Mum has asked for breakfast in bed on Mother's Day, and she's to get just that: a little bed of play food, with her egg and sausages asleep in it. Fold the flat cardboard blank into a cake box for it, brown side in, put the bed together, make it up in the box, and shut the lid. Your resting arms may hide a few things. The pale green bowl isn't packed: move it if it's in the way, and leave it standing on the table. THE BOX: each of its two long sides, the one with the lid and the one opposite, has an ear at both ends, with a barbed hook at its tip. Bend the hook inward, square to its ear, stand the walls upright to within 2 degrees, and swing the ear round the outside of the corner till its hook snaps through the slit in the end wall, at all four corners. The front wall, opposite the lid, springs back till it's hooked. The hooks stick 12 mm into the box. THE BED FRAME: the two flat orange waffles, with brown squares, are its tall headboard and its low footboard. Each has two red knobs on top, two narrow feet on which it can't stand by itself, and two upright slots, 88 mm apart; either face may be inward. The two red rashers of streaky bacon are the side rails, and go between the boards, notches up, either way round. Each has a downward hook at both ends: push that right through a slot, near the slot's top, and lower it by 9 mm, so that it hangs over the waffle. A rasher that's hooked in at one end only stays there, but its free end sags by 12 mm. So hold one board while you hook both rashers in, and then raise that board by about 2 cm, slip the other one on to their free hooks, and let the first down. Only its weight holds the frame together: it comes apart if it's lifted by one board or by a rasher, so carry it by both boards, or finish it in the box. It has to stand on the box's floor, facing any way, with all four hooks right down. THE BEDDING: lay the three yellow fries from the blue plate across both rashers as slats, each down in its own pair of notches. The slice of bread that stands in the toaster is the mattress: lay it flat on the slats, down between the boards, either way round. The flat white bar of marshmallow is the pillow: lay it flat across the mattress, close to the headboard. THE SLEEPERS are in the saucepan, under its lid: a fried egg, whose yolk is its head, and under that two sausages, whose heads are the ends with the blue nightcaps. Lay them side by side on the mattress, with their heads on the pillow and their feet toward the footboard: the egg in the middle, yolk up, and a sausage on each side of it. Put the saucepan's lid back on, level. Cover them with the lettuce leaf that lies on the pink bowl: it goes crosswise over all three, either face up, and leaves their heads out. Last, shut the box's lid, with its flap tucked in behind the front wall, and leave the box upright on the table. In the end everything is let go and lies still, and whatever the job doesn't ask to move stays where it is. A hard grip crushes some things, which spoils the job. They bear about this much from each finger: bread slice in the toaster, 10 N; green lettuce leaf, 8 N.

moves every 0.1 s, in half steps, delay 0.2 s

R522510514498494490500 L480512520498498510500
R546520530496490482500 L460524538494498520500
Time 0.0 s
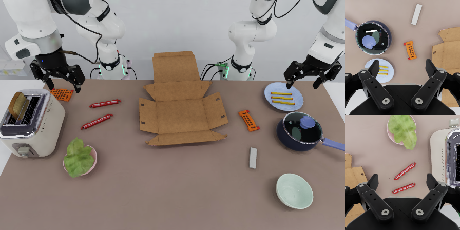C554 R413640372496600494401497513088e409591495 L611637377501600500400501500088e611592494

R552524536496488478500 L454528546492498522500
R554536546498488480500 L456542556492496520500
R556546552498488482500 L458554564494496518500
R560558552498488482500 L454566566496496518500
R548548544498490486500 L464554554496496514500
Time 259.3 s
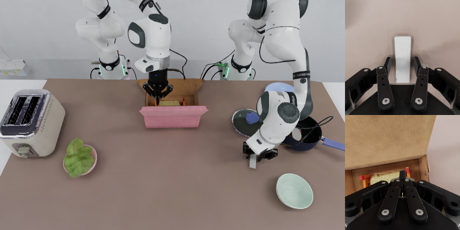C554 R485687400497596473401501515006e419590509 L594725353500600501403500526048e604609461

R386462554510514500535 L500496502
R388462554510514500523 L500496502
R386464556510514500510 L500498502500500500460
R388466556510512498500 L500498504500500500460
R392468556510512498500 L500500504500500500460
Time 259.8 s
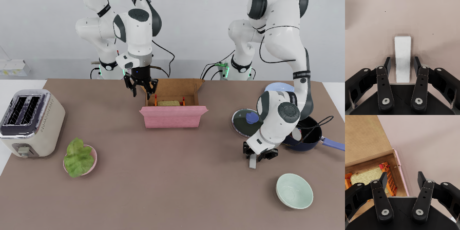C554 R466683405495599484404499528060e415589519 L594724353500600500404500526047e604609461

R390468554510512496500 L500480504500500500469
R390470554512512496500 L500460504500500500473
R392470554510512494500 L500442504500500500473
R394472552510512494500 L488430520502496500473
R396474550510512492500 L476422536502494502490
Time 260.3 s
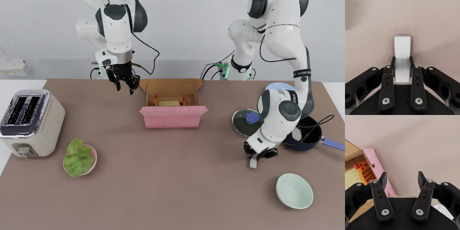C554 R448680411496600494407498537060e412590525 L594721352500600499404500526028e604607463

R398476548510512492500 L466422548502490502490
R428480542506508494500 L456434564504488502490
R458482536 L450446576506486500490
R484484532 L444456582506486500490
R494484532 L456470566506488500490
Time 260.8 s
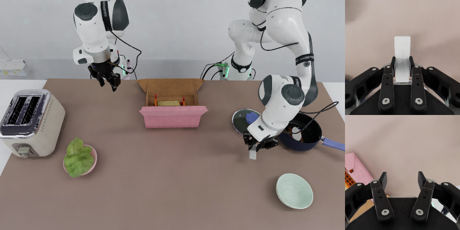C554 R432679413499600501411498545060e411590529 L588707359497600499403498524028e604602472

R496484530 L456474568504488500490
R494482526 L454476570506488502490
R494482518 L448474576506486502490
R494484510 L458476564504488500490
R498490504 L456474566504488500490
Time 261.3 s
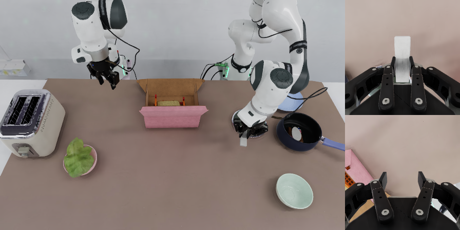C554 R432678417500600502410499544060e411591532 L578702371495600501402495520028e604597481

R500496498 L452474570504488500490
R502500494 L446474576506488502490
R502502492 L456478564504490500490
R502502492 L456476566504490500490
R502502492 L452476568504488500490
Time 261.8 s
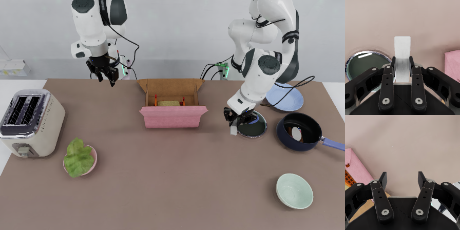C554 R431676418499600500410499544060e412592535 L569698382494600502402493516028e604594490

R502502494 L446474576504488502490
R502502494 L454478564504488502490
R502502494 L452478564504488502490
R502502494 L450478564504488502490
R502502494 L442476570504488502490
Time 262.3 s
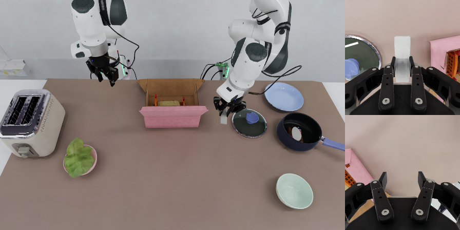C554 R431676418499600500410499544060e412592535 L559695394491600503401491513028e604591498

R502502492 L452480558504490500490
R502500492 L444480556502490500490
R502498492 L438482552502490502490
R502496494 L426482554502488504490
R500496496 L440486542502490502490
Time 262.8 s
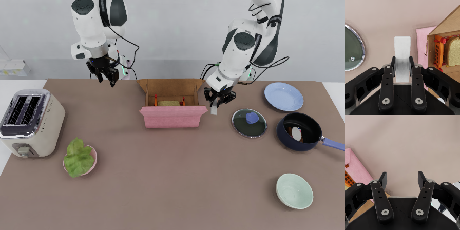C554 R431677418499600501410499544060e412591534 L548692404490599504401489509028e605590504

L434488532500490504490
L424490524498490504490
L412492520498490506490
L424494514498490504490
L418496506498492506490
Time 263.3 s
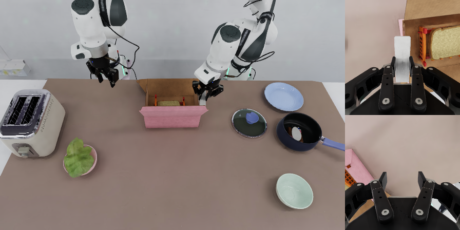C554 R431677417499600500410499544060e412591534 L537691411487599504401487507028e604590507

L412498498500490506490
L398498494500490508490
L410500490502492506490
L402498486502492508490
L396498484502490508490
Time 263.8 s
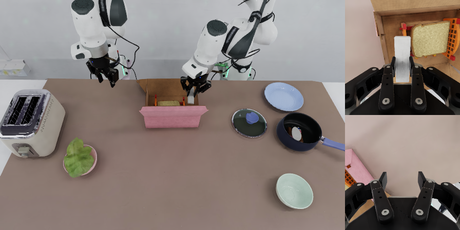C554 R431677417499600500410499544060e412591534 L522691415483599501402483505028e602591506

L386496482502490510490
L400496484502490508490
L398502484502490508490
L396508482502488508490
L394510482502488508490
